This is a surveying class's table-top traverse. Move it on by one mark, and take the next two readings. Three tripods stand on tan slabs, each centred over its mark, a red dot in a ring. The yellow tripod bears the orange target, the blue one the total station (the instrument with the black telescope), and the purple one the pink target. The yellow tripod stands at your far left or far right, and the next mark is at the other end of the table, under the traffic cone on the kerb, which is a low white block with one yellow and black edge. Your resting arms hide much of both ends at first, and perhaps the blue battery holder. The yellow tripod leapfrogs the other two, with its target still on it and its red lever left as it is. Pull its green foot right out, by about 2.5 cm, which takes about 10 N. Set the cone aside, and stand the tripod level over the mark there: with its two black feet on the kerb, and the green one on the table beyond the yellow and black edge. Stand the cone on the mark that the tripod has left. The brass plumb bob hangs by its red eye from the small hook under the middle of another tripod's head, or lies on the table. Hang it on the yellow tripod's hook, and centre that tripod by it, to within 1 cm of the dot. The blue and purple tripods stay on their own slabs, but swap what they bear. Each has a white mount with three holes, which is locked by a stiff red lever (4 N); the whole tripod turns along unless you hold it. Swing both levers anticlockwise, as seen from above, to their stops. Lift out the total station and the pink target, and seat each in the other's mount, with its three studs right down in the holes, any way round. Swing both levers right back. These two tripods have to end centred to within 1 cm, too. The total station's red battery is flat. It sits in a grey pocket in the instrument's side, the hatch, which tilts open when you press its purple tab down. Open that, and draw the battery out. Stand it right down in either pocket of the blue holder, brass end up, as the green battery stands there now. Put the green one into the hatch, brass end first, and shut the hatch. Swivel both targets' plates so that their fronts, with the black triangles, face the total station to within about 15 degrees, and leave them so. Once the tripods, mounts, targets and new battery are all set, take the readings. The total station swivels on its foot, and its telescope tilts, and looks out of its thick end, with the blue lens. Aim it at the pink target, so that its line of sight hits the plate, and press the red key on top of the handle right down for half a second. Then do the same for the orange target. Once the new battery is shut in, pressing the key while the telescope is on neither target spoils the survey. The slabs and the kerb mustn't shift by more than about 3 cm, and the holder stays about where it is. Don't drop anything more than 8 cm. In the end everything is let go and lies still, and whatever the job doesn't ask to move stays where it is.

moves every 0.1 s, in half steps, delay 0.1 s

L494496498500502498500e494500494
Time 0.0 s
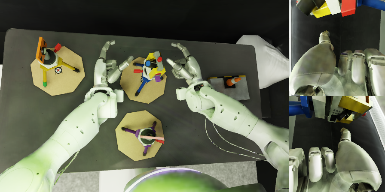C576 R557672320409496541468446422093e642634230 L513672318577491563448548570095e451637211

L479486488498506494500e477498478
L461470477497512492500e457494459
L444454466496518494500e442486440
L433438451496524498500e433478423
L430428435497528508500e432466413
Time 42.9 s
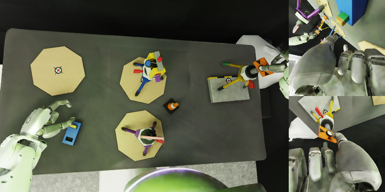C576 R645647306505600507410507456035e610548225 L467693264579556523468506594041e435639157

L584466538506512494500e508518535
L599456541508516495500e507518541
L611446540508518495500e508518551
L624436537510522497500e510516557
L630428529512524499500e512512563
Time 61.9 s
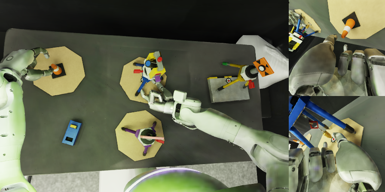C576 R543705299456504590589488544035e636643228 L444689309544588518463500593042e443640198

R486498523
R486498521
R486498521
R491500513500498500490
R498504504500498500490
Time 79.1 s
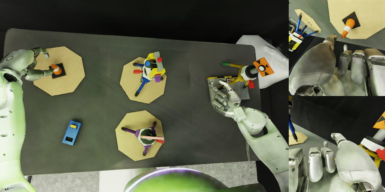C576 R611682299435469570542409498028e662642185 L444689309544588518463500593042e443640198

R435460540545482465500e483514547
R431454537546482467500e483510549
R427448535549480465500e482506551
R422446529549480465500e482502553
R420444524550478467500e480498553
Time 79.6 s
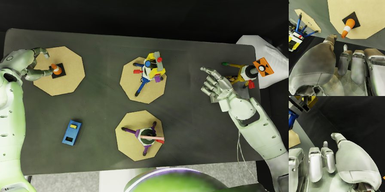C576 R592671308414470542513409462028e657645198 L444689309544588518463500593042e443640198

R421442519550476467500e480496553
R419442510550476467500e480492553
R419446504552476468500e480488551
R424450501550474469500e480484551
R428454497548474471500e483480549
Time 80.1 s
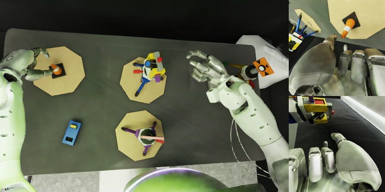C576 R570656311401488509501435424028e652642211 L444689309544588518463500593042e443640198

R432460493546476471500e483478545
R439466490542476471500e483476541
R447472488540476473500e485476539
R455478489538478475500e486476535
R461482489534480476500e488476531
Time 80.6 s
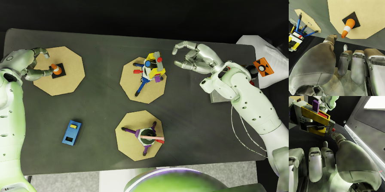C576 R554647308402517486508470405028e648636223 L444689309544588518463500593042e443640198

R467486490530482478500e488478527
R472490492527484480500e488480523
R478492494521486483500e491482519
R484494497517490487500e493484516
R488496497513494491500e495488510
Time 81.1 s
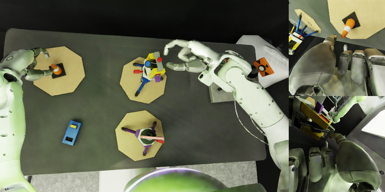C576 R546645305411540479520493402028e645631229 L444689309544588518463500593042e443640198

R494496500506496494500e498494506
Re498498504
hold
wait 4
L596494503499518486500e513508509
L803466489493562453500e546524537
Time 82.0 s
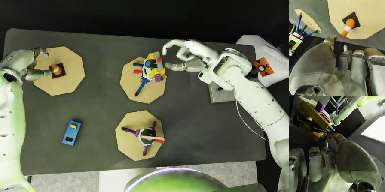C576 R545644305412543478522495403028e645630230 L448689309547587516465501594042e444641199

L738472487493548463500e538518533
L752446449491556459500e546516537
L770430423489566455500e549516540
L640460454496536478500e529508522
L521494491498506496500
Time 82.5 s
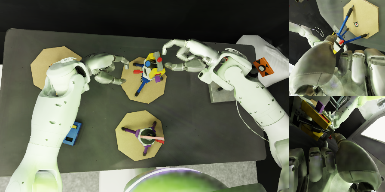C576 R545644305412543478522495403028e645630230 L516676298574563477519512597042e454645207

hold
hold
hold
R500500500500500500540 L506506498500500500513
R500500500500500500540 L512510497500500500513
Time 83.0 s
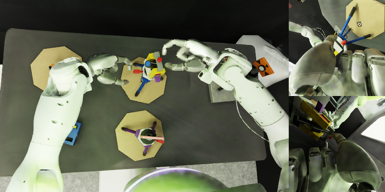C576 R545644305412543478522495403038e645630230 L517676298575562476521513597045e455645208

R494510498500500500534 L514514495500498502518
R488518495502500502520 L516514495500498502514
R486522495502502502508 L508508497500500500506
R486522497
R486520497
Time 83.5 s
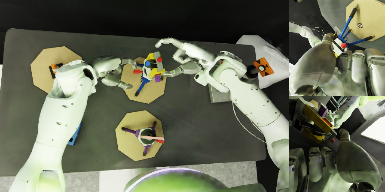C576 R543648305412543479521497402083e644631230 L520678297574562476520513597066e456647207

R486520497
R492510497500500502487
R496500498500500502487
R498498500500500502474
R500498502500500500479
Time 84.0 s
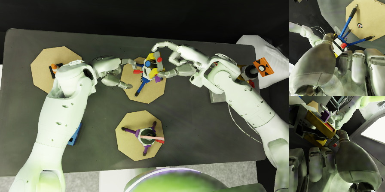C576 R540651304412542479522497402066e642633230 L520679297574562476520513597066e456647207

R500500502500502500493
R500500500500502500493
R502500500500500500493
R502504500
R500508498
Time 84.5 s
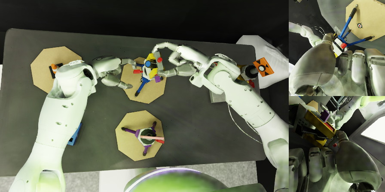C576 R540651304412542479521497402060e642633230 L520679297574562476520513597066e456647207

R500510498
R502512498
R502512498
R502510498
R502510498 L501500490
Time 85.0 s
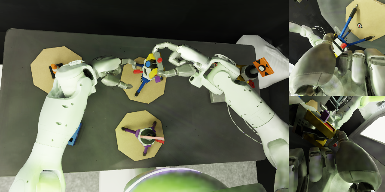C576 R540651304411541479522498402060e642633230 L520679297574562476520513597066e456647207

R502510498 L501500480
R502510498 L499500484
R502510500 L501500482
R502510500 L501500480
R502510500 L501500480
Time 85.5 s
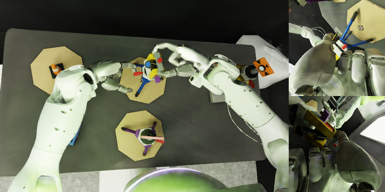C576 R540651303411541479522498402060e642633230 L520679293574563477520512597066e454648203

R502510500 L501500488
R502510500 L503500490
R502510500 L505500486
R502510500 L505500486
R502510500 L503500488
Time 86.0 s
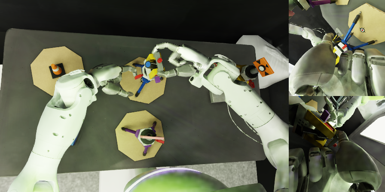C576 R540651303411541479522498402060e642633230 L521679289574563477520512597066e452648200

R502510500 L503500490
R502510500 L505500490
R502510500 L505500490
R502510500 L505500490
R502510500 L505500492
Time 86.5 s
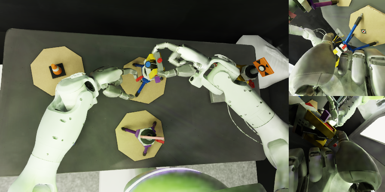C576 R540651303411541479522498402060e642633230 L522679287574563477520512597066e451649199

R502510500 L505500492
R502510500 L505500492
R502510500 L505500492
R502510500 L505500492
R502510500 L504500494
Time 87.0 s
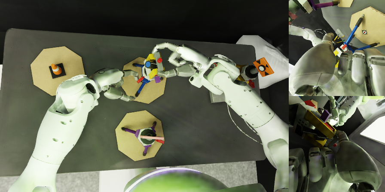C576 R540651303411541479522498402060e642633230 L522679285574563477520512597066e451649198

R502510500 L502500498
R502510500 L498500502
R502510500 L498500504
R502510500 L498498504
R502510500 L498498504
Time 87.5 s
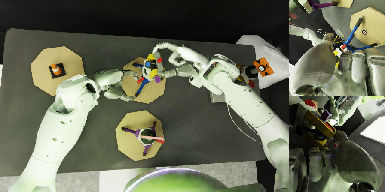C576 R540651303411541479522498402060e642633230 L522679286574563477520513597066e451649198

R502510500
R502510500
R502510500
R502510500
R502510500
R502510500
R502510500
R502510500
R502510500
R502510500
R502510500
R502510500
R502510500
R502506500500500498514 L492494501500498500492
R502502500500500500514 L486488503500498500492
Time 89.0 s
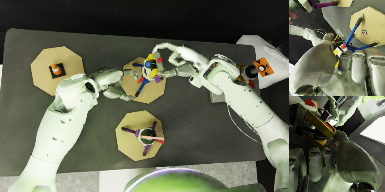C576 R540651304411541479522498402061e642633230 L522678286574563477520513597066e451649198

R500502500500500500508 L490494501
R500502500500500500516 L492492501500500500478
R500500500500500500515 L488490503500500500478
R500500500500500500507 L488490503500500500494
R502496500500500500494 L494494502
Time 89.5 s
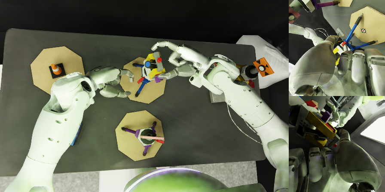C576 R541651304411541479522498402083e642633230 L518676287574563477519513597037e449648198

R506490500500500500493
R508490501
R506492500
R506492502
R506492502
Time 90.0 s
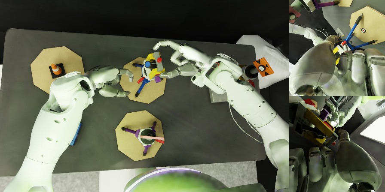C576 R542649304411541479522498402078e643633230 L518676287574563477519513597037e449647198

R504494500
R504494500500500500492
R504494502500500500492
R504494502
R504494500
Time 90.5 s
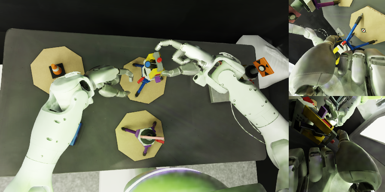C576 R543648304411541479522498402070e644632230 L518675287574563477519513597037e449647198

R504494500
R504494500
R504494500
R506496502
R506494502
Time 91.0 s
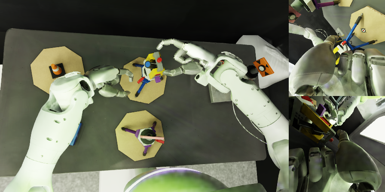C576 R544646304411541479522498402070e644631229 L518675287574563477519513597037e449647198

R504494500
R502496500
hold
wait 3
L496504498502498500500e496500494
L487510487504494502500e488502477
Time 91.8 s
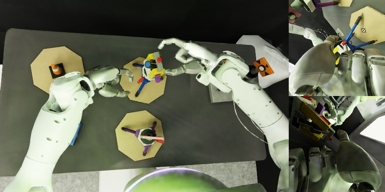C576 R544645304411541479522498402070e645631229 L518676287575563477519513597037e448647197

L476518474506488502500e475500454
L469522462508484505500e464496437
L466522447510482507500e457486425
L466518436510482507500e454474417
L473510426510484507500e454462417
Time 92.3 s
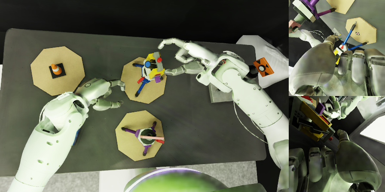C576 R544645304411541479522498402070e645631229 L511680277574567492506505600037e440645182

L488500417510486507500e455448423
L502490412506490504500e459436433
L514484411504494502500e464432447
L526480414e471430462
L532478420500500498500e476434476
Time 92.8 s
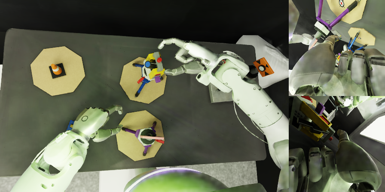C576 R544645304411541479522498402070e645631229 L512677254572569504496498600037e430630165

L533478432e483444487
L528482448498500496500e488458495
L516488469e494476498
L505496488e498490500
hold
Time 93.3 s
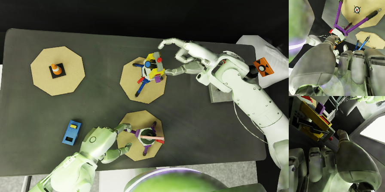C576 R544645304411541479522498402070e645631229 L518672240574568504496499600037e426619161

hold
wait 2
L520478503497500488500e506520496
L559428510491502463500e521564489
L581388512490506445500e535592488
L562402508493506453500e533574492
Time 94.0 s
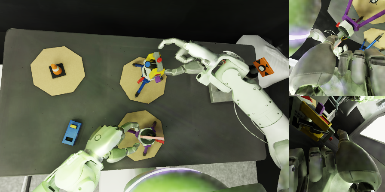C576 R544645304411541479522498402070e645631229 L526662242585553500497505600037e428625160

L524456504497502480500e516532497
L504492500
hold
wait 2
R498498500502500498500e500498502
R492494497508498495500e502490504
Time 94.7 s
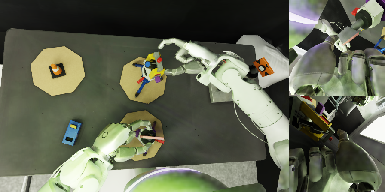C576 R544645304411541479522498402070e645630230 L532653242592540498500507600037e432634160

R484490495519496491500e501480510
R477482490531494490500e501470514
R473478486539490487500e503460516
R471474480545488483500e503452516
R474472474551484482500e505446514
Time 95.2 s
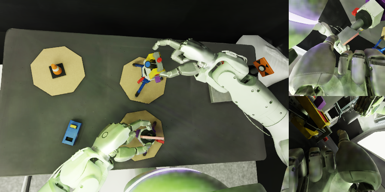C576 R538641301418556488530524408070e645621233 L532653242592540498500507600037e432634159

R478476468558480480500e505438512
R483478461562478480500e507432509
R489482453563472482500e508430505
R498488448561468482500e508428499
R510494445562466480500e511426493
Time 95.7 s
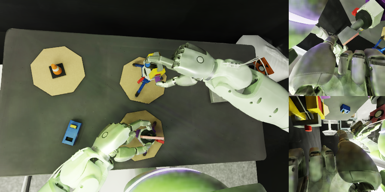C576 R534636290430571506554558439070e647605235 L532653242592540498500507600037e432634159

R522502439560462480500e511426485
R532508438554460480500e512430479
R543512437549460481500e514434475
R552516438545460483500e514440469
R558520440539462483500e514446467
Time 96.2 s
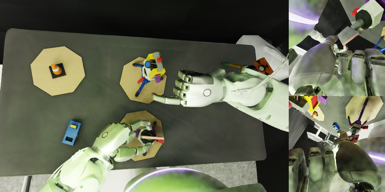C576 R542639273438576520577563498070e650587230 L532653242592540498500507600037e432634159

R560520444533464482500e512452467
R560518448527466484500e510458467
R555516454523468486500e510466469
R549514461519474489500e508474472
R542510467513480491500e508478476
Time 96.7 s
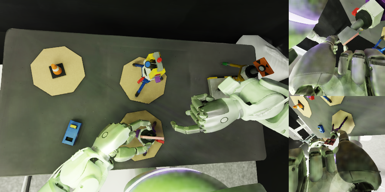C576 R558645258443579522579546540070e653575222 L532653242592540498500507600037e432634159

R532506476509484493500e505486482
R517504487504490496500e503492490
R506502494e500498496
hold
hold
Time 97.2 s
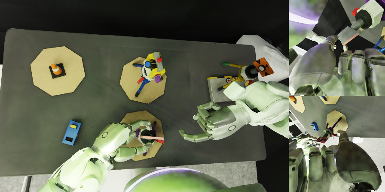C576 R564646254444580521577540549070e653572219 L532653242592540498500507600037e432634159

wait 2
R494518494498500494500e491500509
R481558479495498480500e467494536
R471598458492494465500e435494564
R466616441493490461500e419502575
R468604440496488468500e419510569
R479568456497490480500e445510544
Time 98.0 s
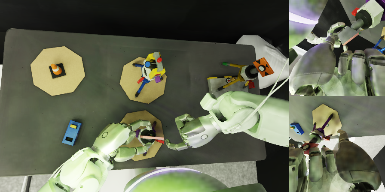C576 R558667245465593515582523552070e642572230 L532653242592540498500507600037e432634159

R493526481499496492500e477506516
R498504498
hold
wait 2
R500510502 L506508500
R498518502 L514516501500502500500
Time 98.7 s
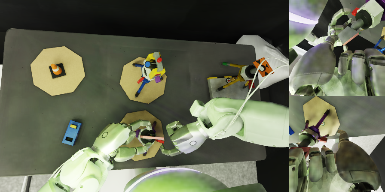C576 R556674241471595513582518554070e635573236 L532653242592540498500507600037e432635160

R498522500e475496512 L516518501
R498522502502498500500e471494512 L516520503
R498512502 L516520503500502500500
L516518501
L510508501500502500487
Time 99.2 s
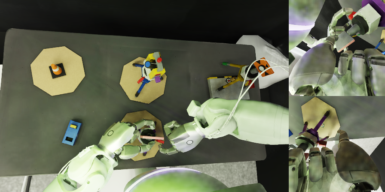C576 R556678241471595514582518555070e631574238 L536658243592540496501507600037e436641160

L504498500500502500487
Re490490499 L500498500500500500478
Re490490499 L500500500500500500483
hold
hold
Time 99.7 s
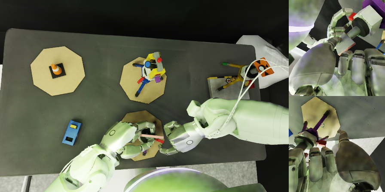C576 R556678241470595513582518555070e630573238 L537659243592540496502507600012e437642161

hold
L500504498
L498508498
L498508498
L498510498
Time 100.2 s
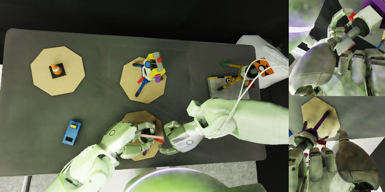C576 R556678241470595514582518555070e630573238 L537659243592539496502506600012e437642161

L498510498
L498508500
R505500510 L498508500
R509498521 L498508500
R507498517500498500500 L498508500
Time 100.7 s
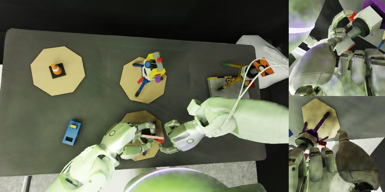C576 R556678243470595513581518555070e630573238 L537659243592539496502505600012e437642160

R505500516500496498500 L498508500
R505502518 L498508500
R505502518502498500500 L498508498
R503500512 L498508498
R503500512500498500500 L498508500
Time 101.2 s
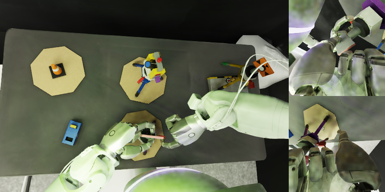C576 R557678247470595513580518558070e629573239 L537659243592539496502505600012e437642160

R503500514 L498508500
R501500514500498498500 L498508498
R501502514e484496505 L500508498
R501502512500498500500 L500508498
R499500510 L498508498
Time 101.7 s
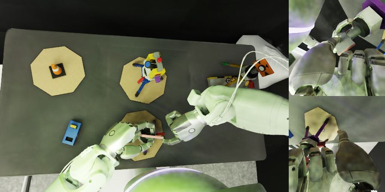C576 R558678250470595512579517559070e627573239 L537659243592539496502505600012e437642160

R499500508 L498508498
R499500510500498500500 L498508498
R499500510 L498508498
R499500508 L500508498
R499500508 L500508498
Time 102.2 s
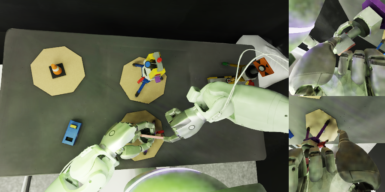C576 R558678252470595511578518560070e625573240 L537659243592539496502505600012e436642160

R499500508 L498508498
R499500508502498500500 L498508498
R500500506 L500508498
R500500500 L500508498
R502500496 L498508498
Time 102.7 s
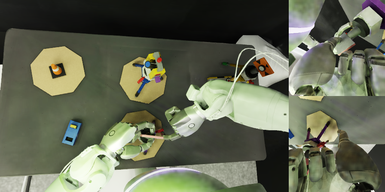C576 R557678253469595512577517561070e625573240 L537659243592539496502505600012e437642160

R502500494 L498508498
R502500494 L498508498
R500500496 L500508498
R500502498 L500508500
L498508500
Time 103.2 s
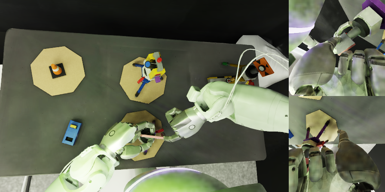C576 R558678252470595512577517561070e625573240 L537659243592539496502505600012e437642160

L498508498
L498508498
L498508498
L498508498
L498508500
L498508500
L498508498
L498508498
L498508500
L500508500
L500508498
L498508498
L498508500
L498510498
L498510498
L498510498
L498510498
L498512498
L498512498
L498512498
L498514498498500502491
